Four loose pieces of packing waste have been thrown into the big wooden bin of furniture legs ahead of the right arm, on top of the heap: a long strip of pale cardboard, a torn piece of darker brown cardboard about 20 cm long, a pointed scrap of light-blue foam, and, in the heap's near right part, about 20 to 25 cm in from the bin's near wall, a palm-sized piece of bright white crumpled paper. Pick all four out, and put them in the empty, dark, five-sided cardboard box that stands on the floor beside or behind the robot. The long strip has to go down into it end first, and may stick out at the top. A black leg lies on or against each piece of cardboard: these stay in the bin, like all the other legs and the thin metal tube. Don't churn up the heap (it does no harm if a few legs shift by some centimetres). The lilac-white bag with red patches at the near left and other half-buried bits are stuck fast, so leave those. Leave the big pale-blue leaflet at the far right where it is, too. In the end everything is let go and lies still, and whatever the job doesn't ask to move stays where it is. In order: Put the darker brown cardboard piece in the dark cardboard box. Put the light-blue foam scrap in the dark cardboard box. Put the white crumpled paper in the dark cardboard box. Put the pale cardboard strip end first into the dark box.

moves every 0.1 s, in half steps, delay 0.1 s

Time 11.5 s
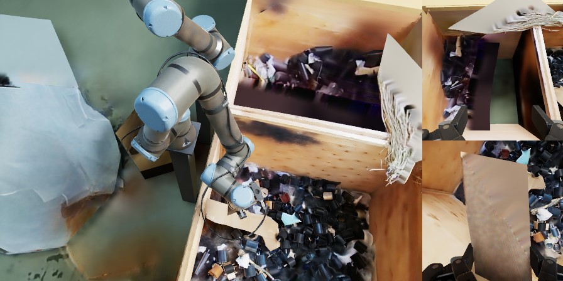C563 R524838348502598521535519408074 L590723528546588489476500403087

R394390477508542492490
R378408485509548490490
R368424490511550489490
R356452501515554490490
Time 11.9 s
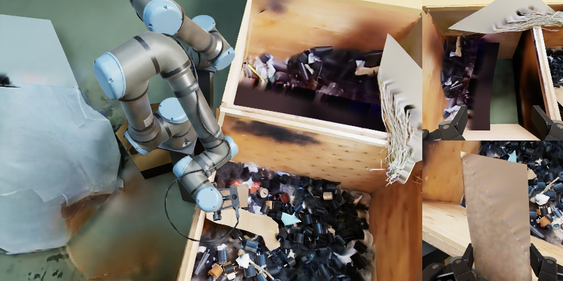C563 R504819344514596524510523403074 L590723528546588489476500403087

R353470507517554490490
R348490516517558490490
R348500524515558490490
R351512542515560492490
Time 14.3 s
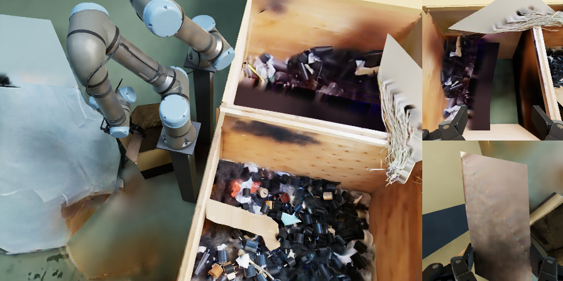C563 R414866442542590488422543545074 L590723528546588489476500403087

R508592627511550505490
R511594625510550507490
R513594626510550507490
R515596627510550509490
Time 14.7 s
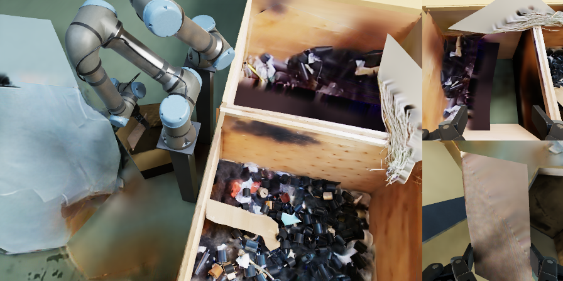C563 R416884468532593481442535573074 L590723528546588489476500403087

R517594625510550509490
R518586615507546510490
R517578609507542510490
R515562589506534510490
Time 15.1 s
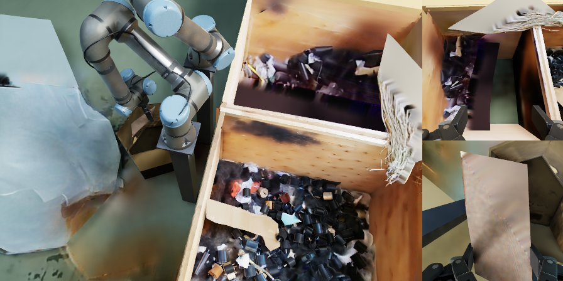C563 R418899487522595478463529588074 L590723528546588489476500403087

R514552577506530508490
R510538555502522507490
R509530544503516505490
R504516522501508502490
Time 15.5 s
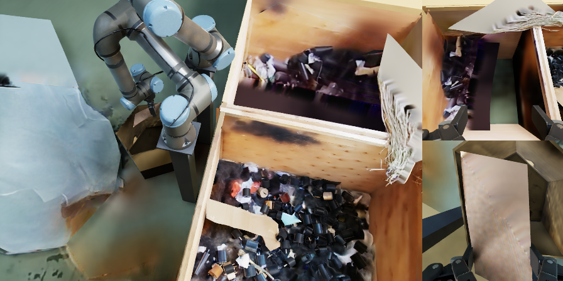C563 R421909503511597478480524595074 L590723528546588489476500403087

R504506507
hold
hold
hold
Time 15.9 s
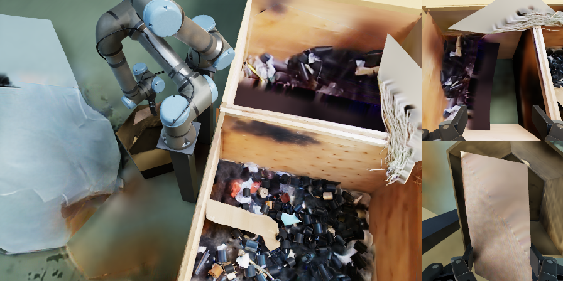C563 R421911505510597479482523596074 L590723528546588489476500403087

hold
R499530502498494499490
R499558502498490501490
R498604506496482501490
R501628504498478501490
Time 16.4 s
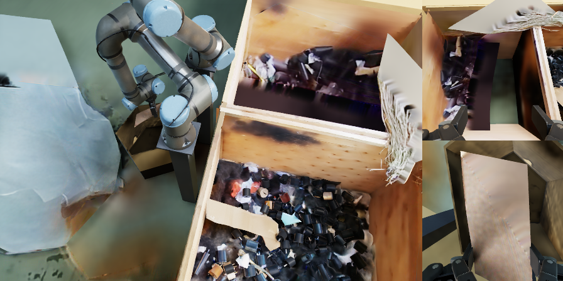C563 R421917505511597478478524595074 L590723528546588489476500403087

R500652506497472503490
R501656502497472503490
R501658504497472503490
R503660505499472504490
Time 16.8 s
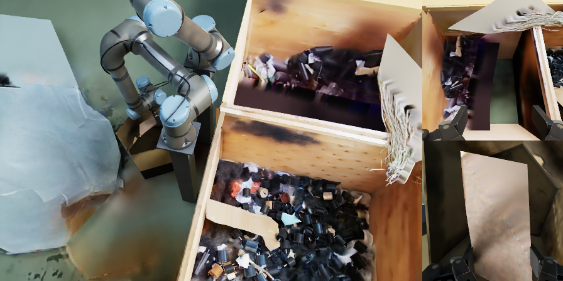C563 R421940506512597478465525590074 L590723528546588489476500403087

R501660502498472506490
R499660502498470506490
R498656501498472506490
R498656501500470506490
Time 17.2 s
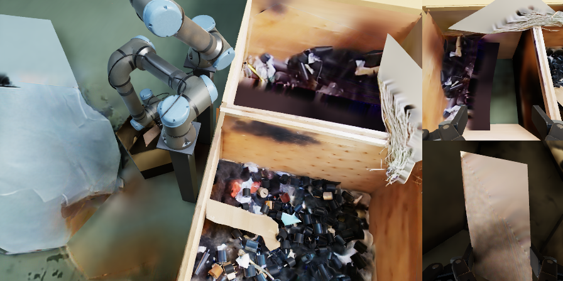C563 R421969507513597479449524582074 L590723528546588489476500403087

R493644502498474506490
R491634502499474504490
R491612502497478503490
R494600500497478503490
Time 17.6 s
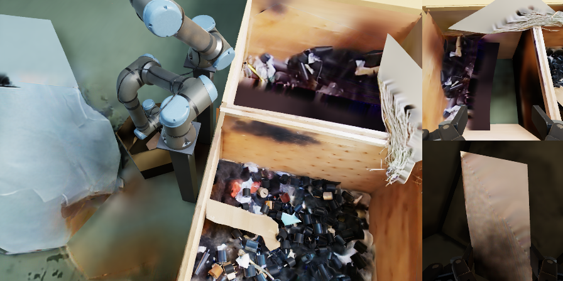C563 R420996508513597481435523572074 L590723528546588489476500403087

R496576499495484503490
R499564498493486502490
R499542498493490502490
R500532500495492503490
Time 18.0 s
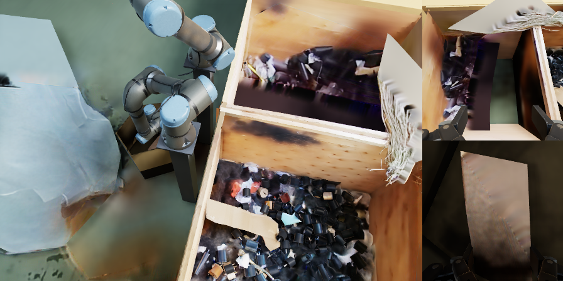C563 R419999508513597480426523563074 L590723528546588489476500403087

R501514498498496501514
R501506498500498500514
R501500498500500500514
R498500499500500500508
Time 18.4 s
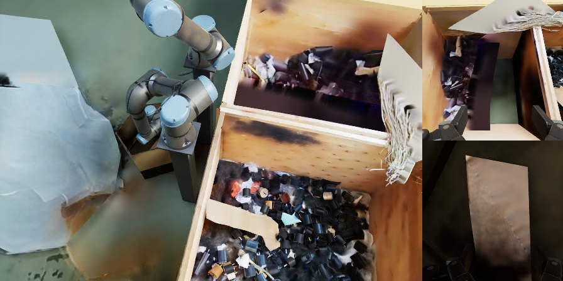C563 R419999507513597479424524561084 L590723528546588489476500403087

R498478499502494501500
R498454499502488499500
R499412489505480497500
R497386482504476495500
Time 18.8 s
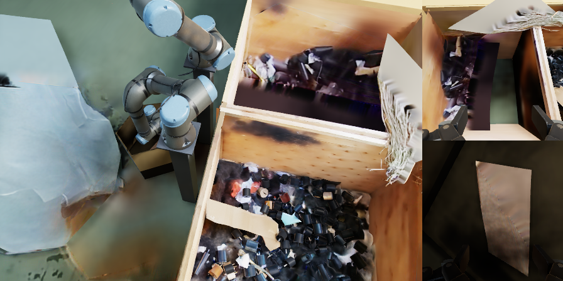C563 R419999507515597480422524558087 L590723528546588489476500403087

R495364467502476492500
R489358464501478490500
R483356456499480489500
R481356455499482489500
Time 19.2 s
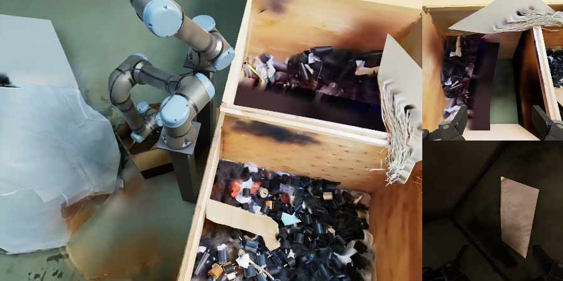C563 R419986501522596484416527546087 L590723528546588489476500403087

R479358450497484489500
R477358448499484489500
R477362442497486489500
R478364438499486489500
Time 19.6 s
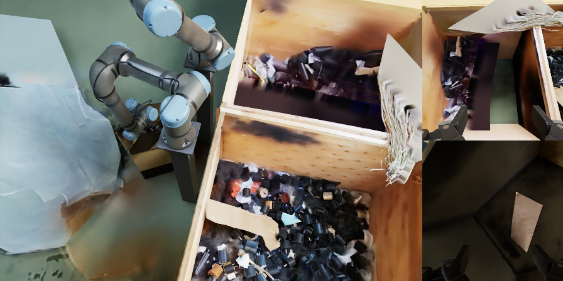C563 R415960492531594485413534536087 L590723528546588489476500403087

R482370431499488489500
R483376427498488491500
R488396432498490491500
R488410440498492493500
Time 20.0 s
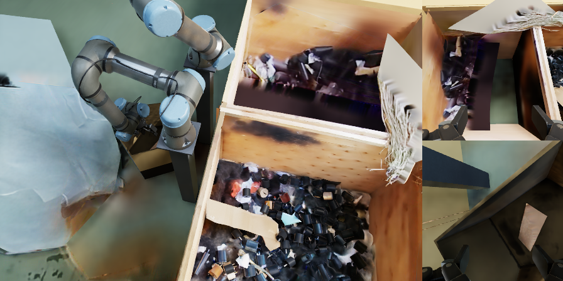C563 R412940481537592487413540530087 L590723528546588489476500403087

R492436454499494496500
R493450465
R497476482
R498490493
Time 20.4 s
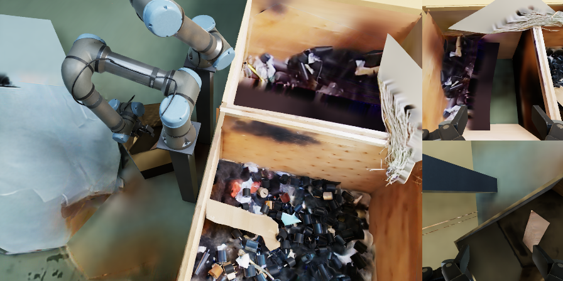C563 R411926471541590488413543526087 L590723528546588489476500403087

hold
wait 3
R499478483499496498500
R497458466499494496500
R494420438500492494500
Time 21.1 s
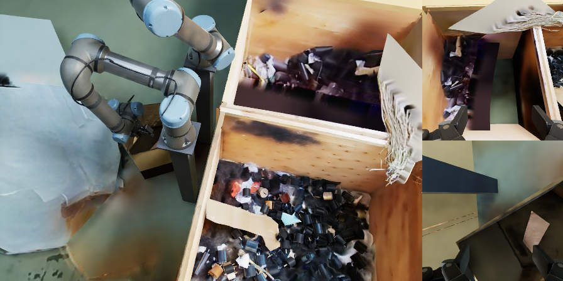C563 R411924469542590488413543525087 L590723528546588489476500403087

R492402423500490494500
R492384409500488494500
R493382405500488494500
R497380399499488496500
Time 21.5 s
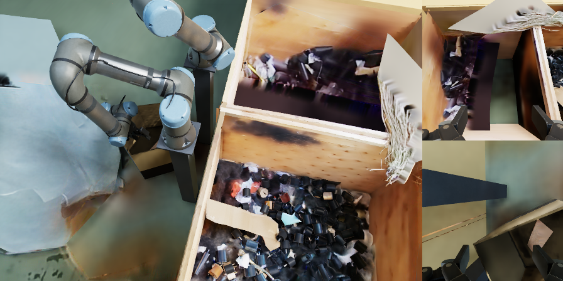C563 R410909458546588490414547520087 L590723528546588489476500403087

R499380398499488498500
R502382397499488498500
R502384397500488500500
R507386394500488500500
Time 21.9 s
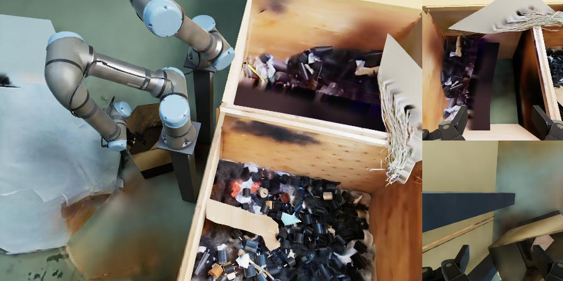C563 R410885437548587494414549512087 L590723528546588489476500403087

R509386393499488502500
R514388392499486502500
R517390393499486504500
R526394391499484504500
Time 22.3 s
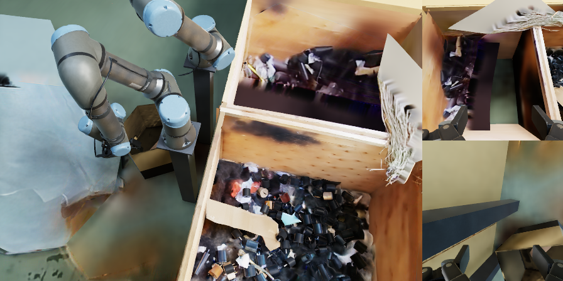C563 R411864418548588497412548505087 L590723528546588489476500403087

R533396391498486506500
R547402391499482504500
R561406394499482502500
R578418397502478499500
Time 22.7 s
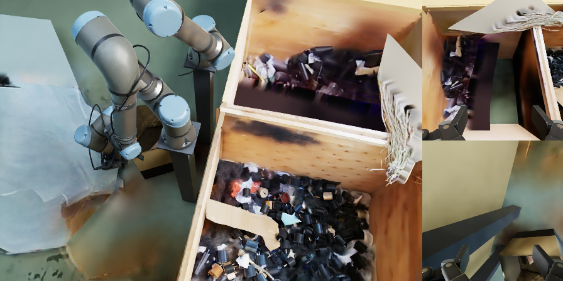C563 R416848400546589501411546498087 L590723528546588489476500403087

R591428399505476497500
R604440402507474496500
R609444406507474496500
R614446411507474498500
